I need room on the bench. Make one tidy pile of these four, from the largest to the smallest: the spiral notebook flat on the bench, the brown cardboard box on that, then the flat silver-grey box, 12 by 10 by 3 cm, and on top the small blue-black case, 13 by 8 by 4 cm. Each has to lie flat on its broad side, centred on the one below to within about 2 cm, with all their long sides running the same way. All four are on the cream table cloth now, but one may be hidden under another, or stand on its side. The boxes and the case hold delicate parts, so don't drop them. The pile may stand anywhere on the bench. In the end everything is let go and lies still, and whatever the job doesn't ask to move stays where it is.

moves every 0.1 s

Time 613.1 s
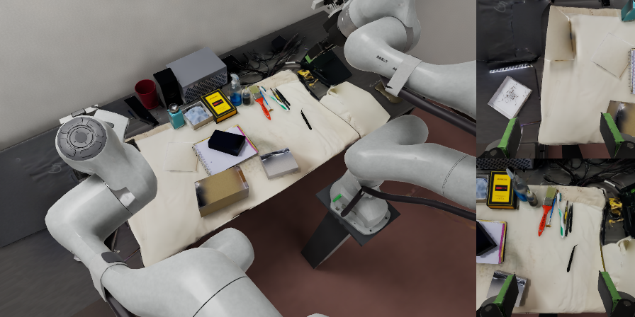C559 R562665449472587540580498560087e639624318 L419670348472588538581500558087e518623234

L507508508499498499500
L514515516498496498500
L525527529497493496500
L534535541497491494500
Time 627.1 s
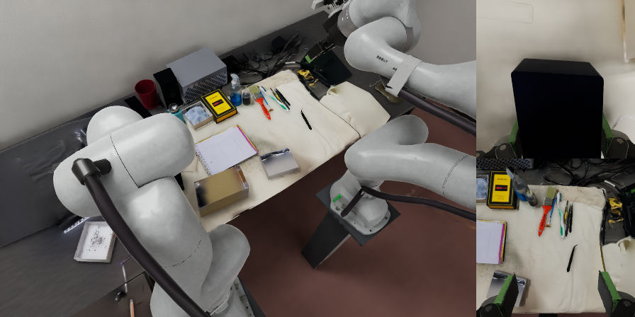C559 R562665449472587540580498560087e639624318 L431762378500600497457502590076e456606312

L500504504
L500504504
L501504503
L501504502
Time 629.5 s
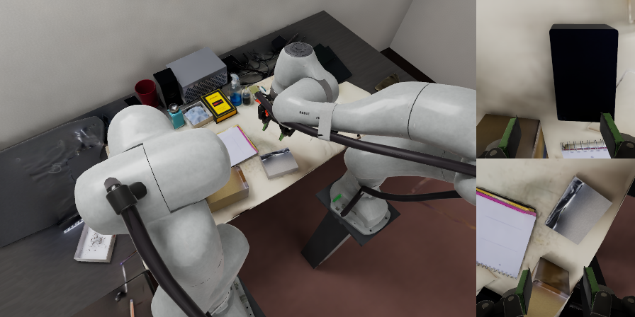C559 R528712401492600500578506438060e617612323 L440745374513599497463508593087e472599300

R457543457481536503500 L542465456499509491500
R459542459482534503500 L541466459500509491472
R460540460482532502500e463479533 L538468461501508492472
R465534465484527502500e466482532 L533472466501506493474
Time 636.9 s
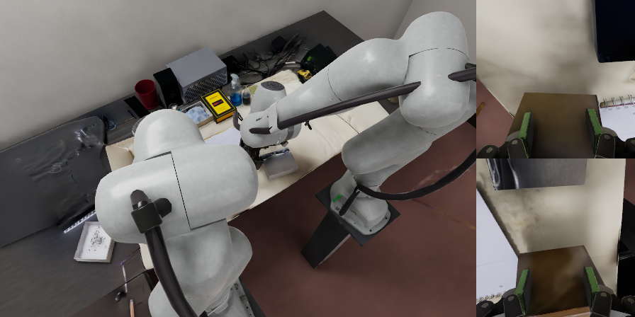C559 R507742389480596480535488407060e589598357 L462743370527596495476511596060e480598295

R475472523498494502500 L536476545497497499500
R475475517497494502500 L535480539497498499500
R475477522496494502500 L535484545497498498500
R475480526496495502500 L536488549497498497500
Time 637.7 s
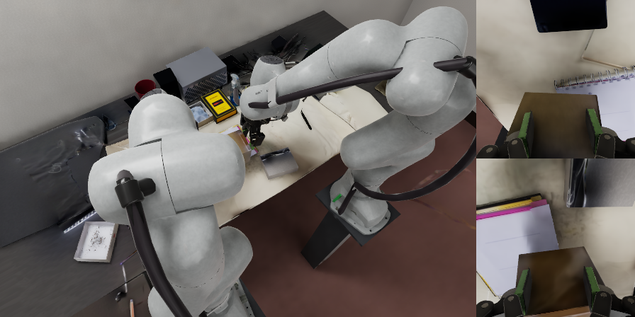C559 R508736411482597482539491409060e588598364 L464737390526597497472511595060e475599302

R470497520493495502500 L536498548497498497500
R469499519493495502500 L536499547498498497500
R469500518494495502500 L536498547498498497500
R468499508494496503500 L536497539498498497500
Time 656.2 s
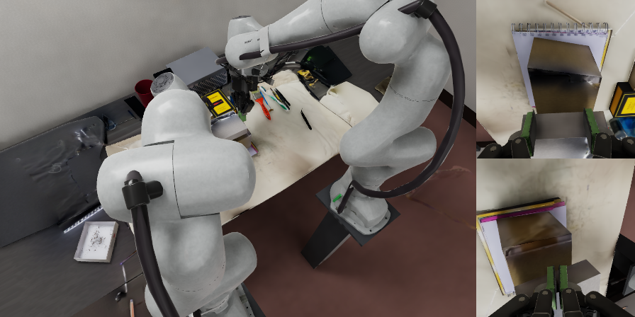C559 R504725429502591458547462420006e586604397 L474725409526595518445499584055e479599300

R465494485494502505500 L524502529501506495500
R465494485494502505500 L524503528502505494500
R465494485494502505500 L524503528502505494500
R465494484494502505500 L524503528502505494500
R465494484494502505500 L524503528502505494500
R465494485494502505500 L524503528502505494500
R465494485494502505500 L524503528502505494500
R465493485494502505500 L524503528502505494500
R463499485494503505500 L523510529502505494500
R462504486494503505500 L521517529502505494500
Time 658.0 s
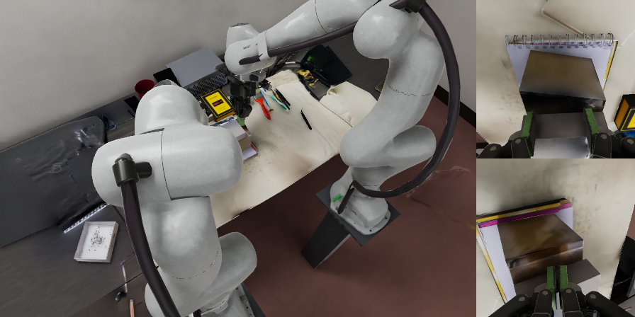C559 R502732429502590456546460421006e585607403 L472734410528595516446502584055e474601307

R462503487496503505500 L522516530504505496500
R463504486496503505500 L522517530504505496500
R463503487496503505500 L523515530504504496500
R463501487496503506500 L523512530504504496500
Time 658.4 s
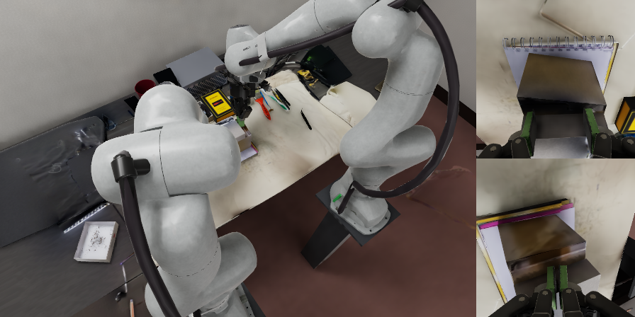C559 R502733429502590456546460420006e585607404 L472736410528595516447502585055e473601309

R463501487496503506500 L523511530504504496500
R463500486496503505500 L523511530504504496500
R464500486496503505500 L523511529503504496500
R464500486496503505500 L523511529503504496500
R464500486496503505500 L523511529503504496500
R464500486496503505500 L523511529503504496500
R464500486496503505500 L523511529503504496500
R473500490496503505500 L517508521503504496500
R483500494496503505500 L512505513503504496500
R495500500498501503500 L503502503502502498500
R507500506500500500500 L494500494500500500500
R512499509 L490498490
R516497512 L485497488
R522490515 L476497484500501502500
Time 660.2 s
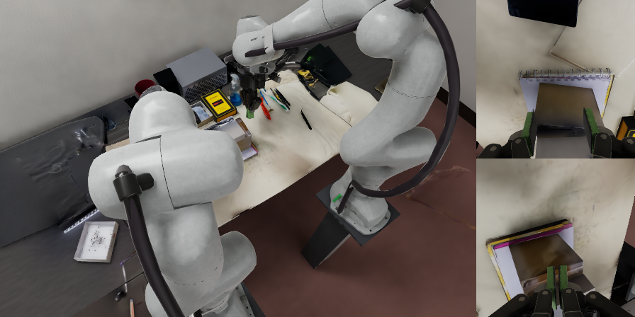C559 R513729438503590456545460420006e588605401 L459735399520597511447501585055e474600303

R551444533 L433513454494506513500
R547445530 L433520452493506514532
R541447526499500503500 L434526454493506514532
R532455519498501504500 L447533465495505512532
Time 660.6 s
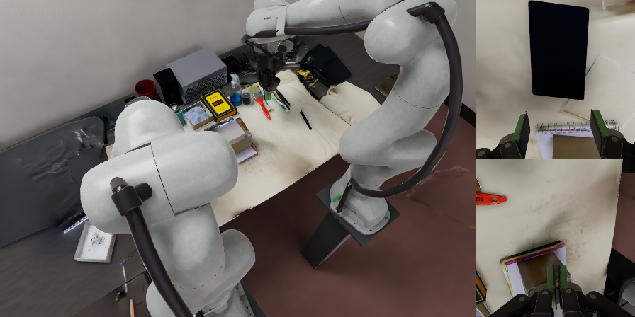C559 R529716449506591458545460420006e591601393 L439740384507600501452502587077e473599300

R524461515498501505500 L459539476497504509518
R516470509498501505500 L476540490499503505500
R509476505497500505500 L487541501500502502500
R503483500497500505500 L492536507
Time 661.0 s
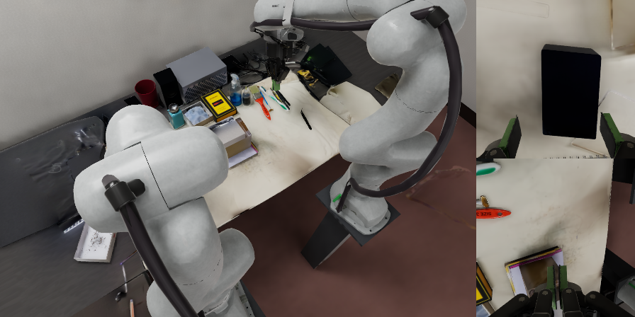C559 R536709453506591458544460420006e592600390 L433747377501600499453501588087e469600302

R499487498497500505500 L493531509
R497489497498500505500 L493523510
R497489496498500505500 L493517510
R497489496498500505500 L492513511
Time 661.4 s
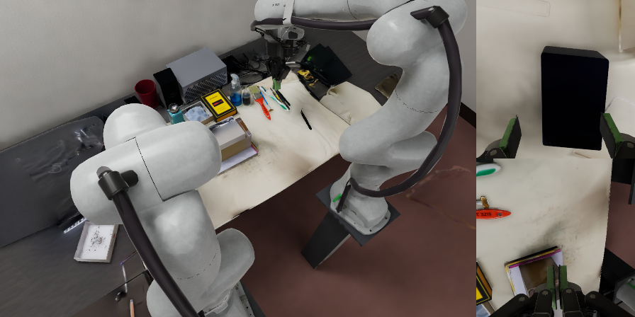C559 R536709453505591458545460420006e592600390 L433751377501600498453502588087e467601305

R497489496498500505500 L492511511
R498490497498501504500 L492511511
R499492498499501503500 L492511511
R499496499 L494511509
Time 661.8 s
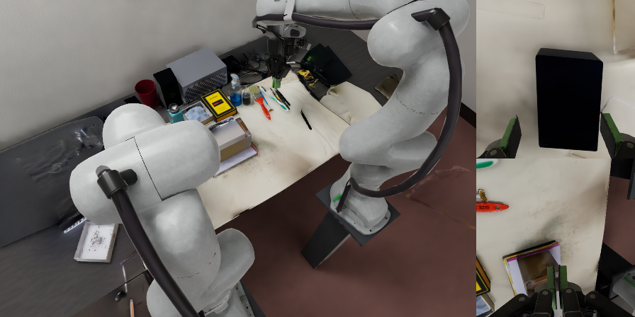C559 R535706452502590456546460420006e593600389 L432752378500600500453500588087e466602306

L496511507
L499509504
R500502499 L500505502
R500503499
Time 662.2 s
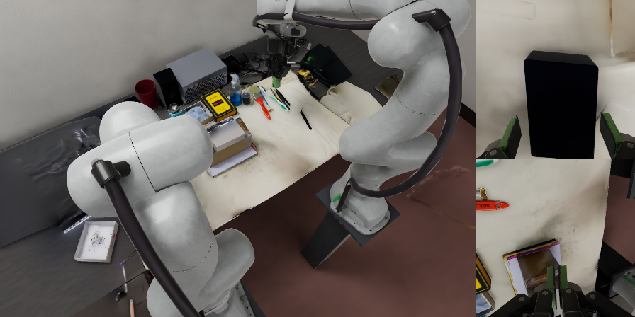C559 R535705452501590457546461420006e593600388 L431755379501600499453501588087e463603309

R500503499 L500497499
R500503499 L500496499
R500502499 L501496498
R500502500 L501496498
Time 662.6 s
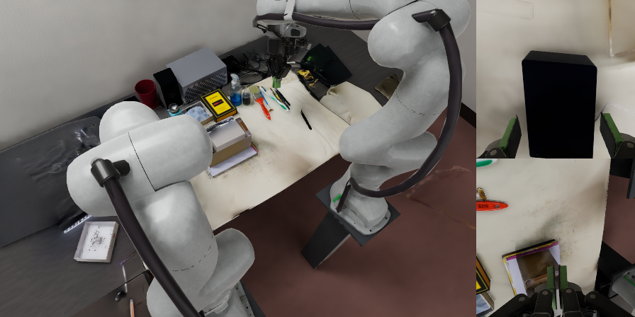C559 R535706452502590456546460420006e593600388 L431755380501600499453501588087e463603310

L501496498
L501496498
L501496498
L500496497
L500496497
L501497497
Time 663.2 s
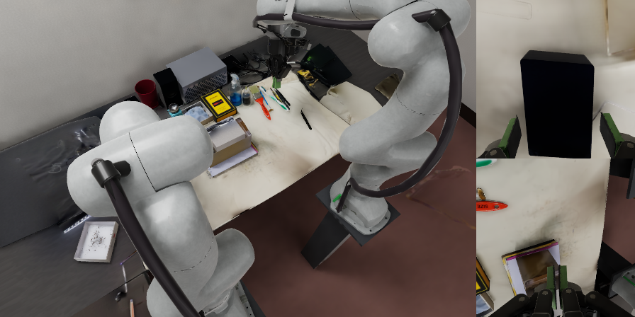C559 R535706452502590456546460420006e593600388 L430754380501600500454500589087e464603309

L502498496
L502500495
L502500496
L501500497
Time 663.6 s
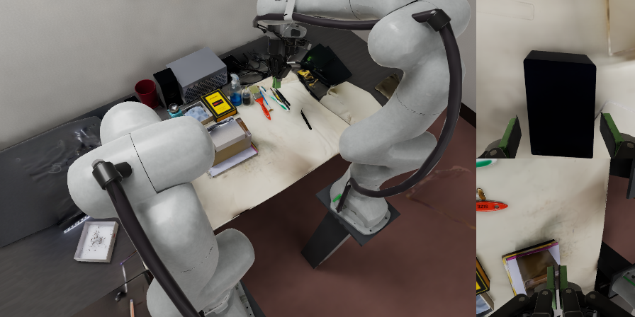C559 R535706452502590456546460420006e593600388 L431754379501600500454500589087e464603309

hold
hold
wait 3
L499501502500501500500
L499502503500502500500
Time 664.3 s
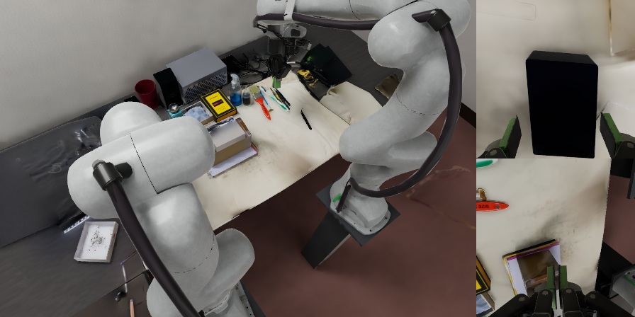C559 R535706452501590456546461420006e593600388 L431754379501600499454501589087e464603309

L498506504
L497509505
L497513505
L497517506
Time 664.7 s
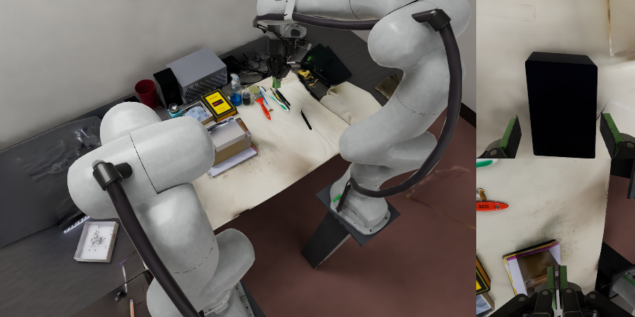C559 R535706452501590456546461420006e593600388 L431754379500600499455501589087e464603309

L498521505
L499524504
L500524505
L500523505
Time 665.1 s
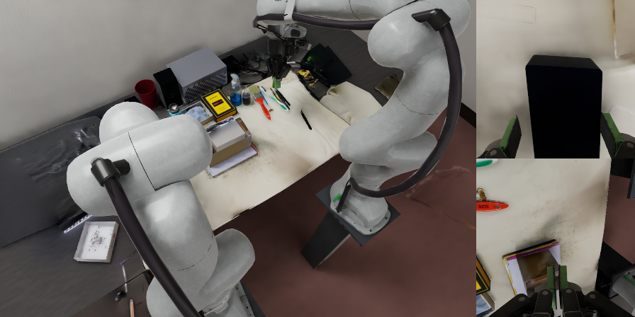C559 R535706452501590456546461420006e593600388 L431757378501600499456501590087e463604310

L500519505501500500492
L500516506501500500492
L499514506501500500492
L499513505
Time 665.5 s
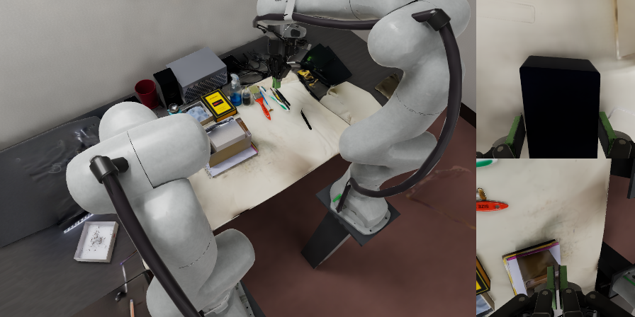C559 R535706452501590456546461420006e593600388 L431758378501600499456501590079e462604311

L499513505
L499513505
L499512505
L499509505
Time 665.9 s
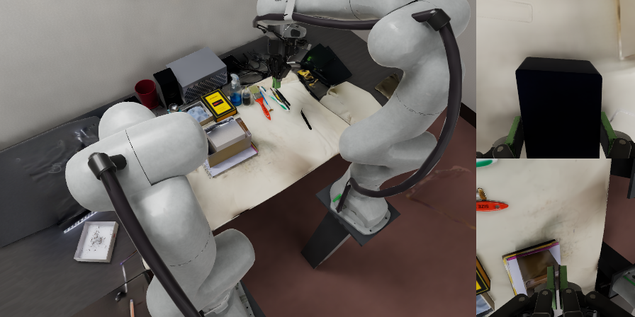C559 R535706452501590456546461420006e593600388 L431760378501600499457501590079e461605313

L499505505
L498500505
L498497504501498501480
L498496503501499501480
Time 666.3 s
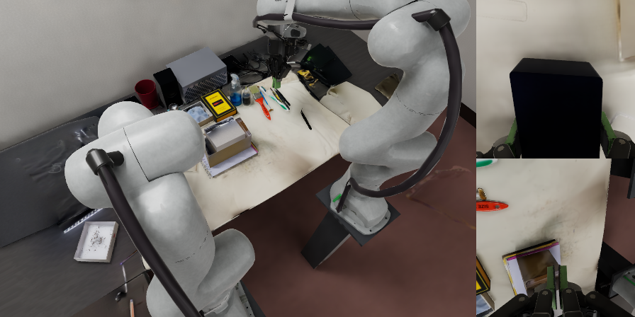C559 R535706452501590456546461420006e593600388 L431762379501600500456501590077e460606314

L499497501500499501481
L500497500500500500483
L500497500500500500483
L500498500500500500483
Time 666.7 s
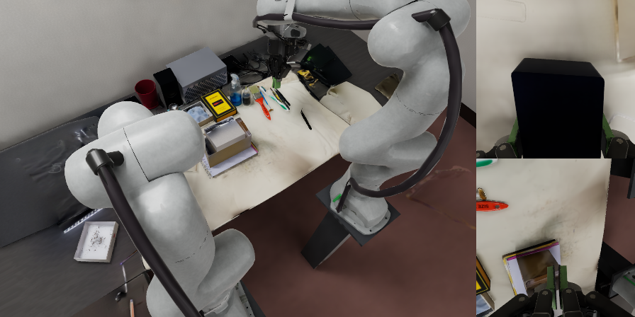C559 R535706452501590456546461420006e593600388 L430762380500600500456500590076e460606314

L501498499
L501498499
L501498499
L501498499
L501498499
L501498499
L501498499
L501498499
L500498499
L500498499
L500498499
L500498499
L500498499
L500498498
L501499498
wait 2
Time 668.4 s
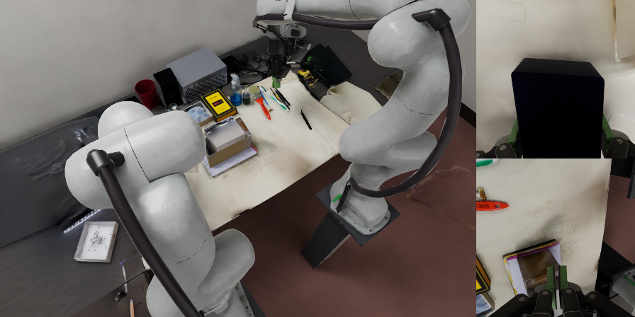C559 R535706452501590456546461420006e593600388 L430761380500600500456500590076e460606314

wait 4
L501492499
L501483500
L507467505
L513453509
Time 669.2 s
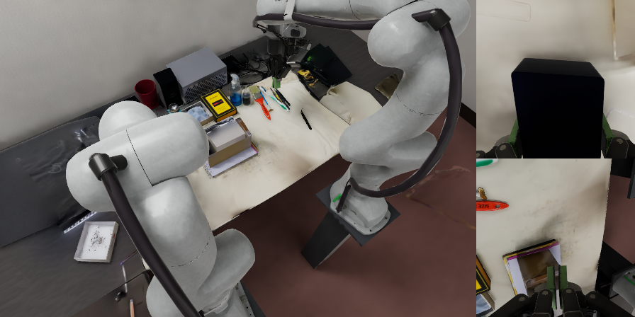C559 R535706452501590456546461420006e593600388 L431757380501600499454501589076e463604311

L526441518501500500490
L535435525
L540432530501499500490
L542433533
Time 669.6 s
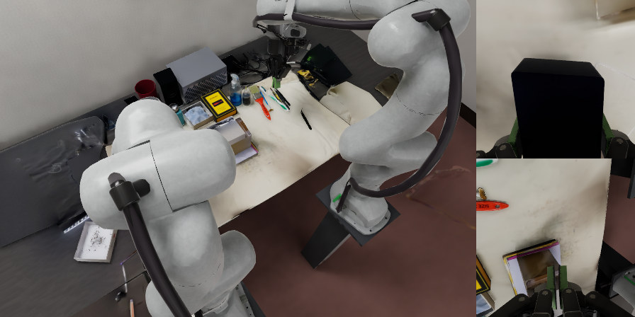C559 R535706452501590456546461420006e593600388 L441739386501600499455501589076e473599301

L542436536500497500490
L542439538500497500490
L547450543500496500490
L551459548500496500490
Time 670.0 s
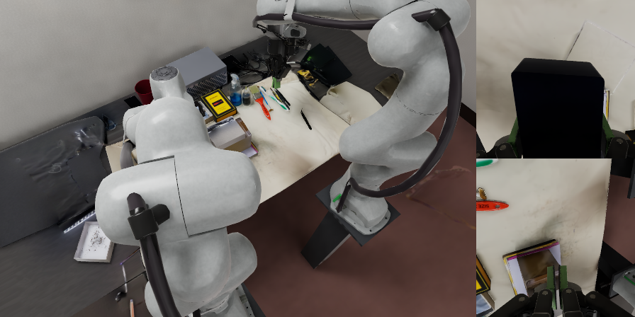C559 R535706452501590456546461420006e593600388 L456721395500600499453500588076e481597293

L557477552500496499490
L559492555500496499490
L555508555499497498490
L550520555498497498490
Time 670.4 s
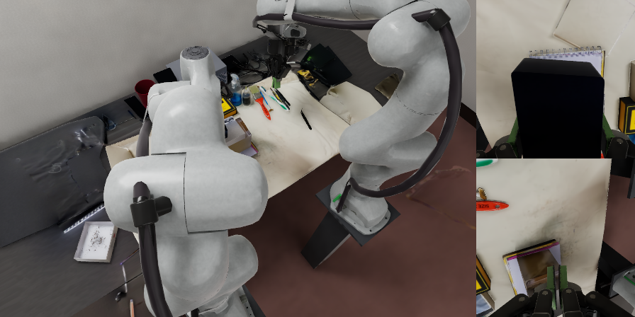C559 R535706452501590456546461420006e593600388 L475715405500600501450499587076e483598296

L538525551498498499490
L530526548
L519522542
L512517536
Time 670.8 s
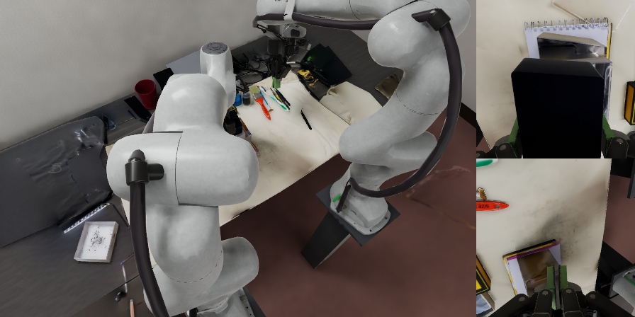C559 R535706452501590456546461420006e593600388 L486720413502600499449502586076e480600306

L504512530
L499508524
L496507521
L495506519
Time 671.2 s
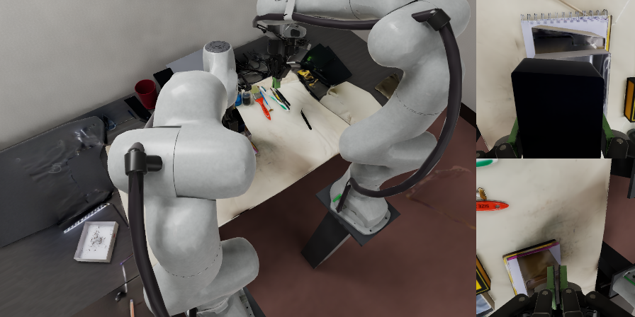C559 R535706452501590456546461420006e593600388 L488720415502600498449502586076e479601309

L495507518
L495507518
L496508516
L498509512
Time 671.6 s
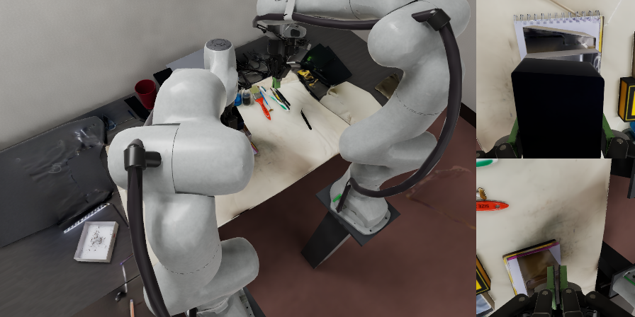C559 R535706452501590456546461420006e593600388 L487721418500600499449501586076e478602311

L499508508
L499505503
hold
L499497498
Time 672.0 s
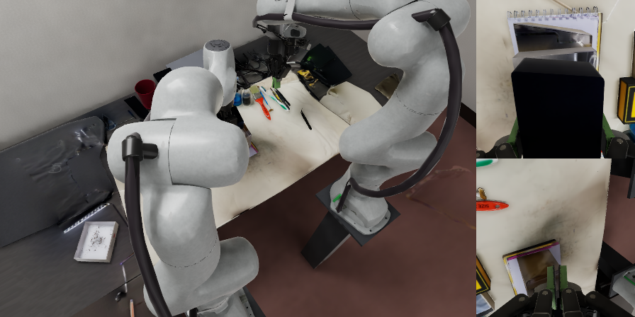C559 R535706452501590456546461420006e593600388 L487723421501600499449502586076e477603314

L499496497
L500496497
L499496496
L499497496
L498497496
L498497496
L499498496
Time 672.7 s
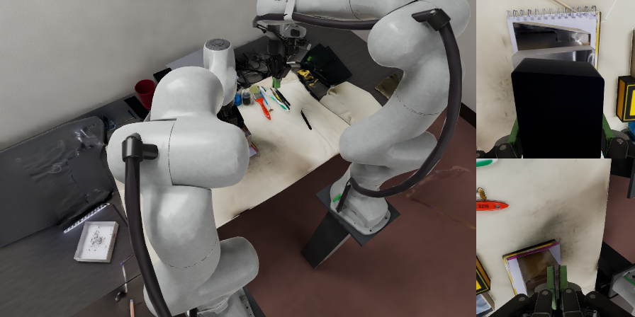C559 R535706452501590456546461420006e593600388 L487722421501600500449501586076e477603314

L499499496
L499500495
L499501495
L499501497
